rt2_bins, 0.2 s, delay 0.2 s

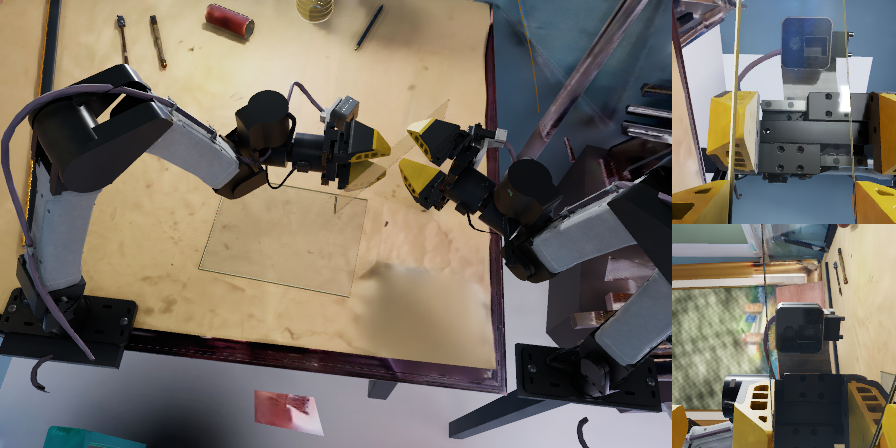R 274 -97 164, 56 83 1, 0 2 -100, 85. L 259 -53 144, 0 -100 -3, 2 -3 100, 51. Camera -193 -21 820, 45 3 -89, 11 -99 2

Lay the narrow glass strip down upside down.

0 116 127 131 112 116 140 1 131 127 125 136 122 128 130
